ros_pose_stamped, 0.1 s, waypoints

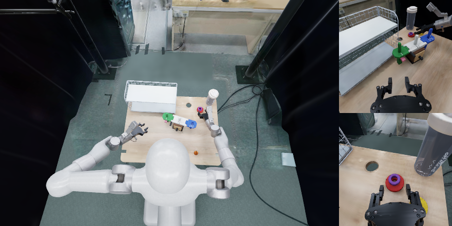R 560 -261 56, 82 23 -52, 27 -96 0, 53. L 364 195 216, 62 -63 -47, -71 -70 0, 31. Camera -17 -4 1415, 38 2 -92, 3 -100 -1
right_pose: {position: {x: 0.5597, y: -0.2613, z: 0.0561}, orientation: {x: -0.864, y: -0.117, z: -0.485, w: 0.065}}
right_gripper: {position: 0.0535}
left_pose: {position: {x: 0.3638, y: 0.1948, z: 0.2160}, orientation: {x: 0.791, y: -0.330, z: 0.475, w: 0.199}}
left_gripper: {position: 0.0312}

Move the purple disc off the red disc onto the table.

right_pose: {position: {x: 0.5634, y: -0.2581, z: 0.0530}, orientation: {x: -0.864, y: -0.111, z: -0.487, w: 0.066}}
right_gripper: {position: 0.0523}
left_pose: {position: {x: 0.3644, y: 0.1949, z: 0.2155}, orientation: {x: 0.791, y: -0.330, z: 0.475, w: 0.199}}
left_gripper: {position: 0.0326}
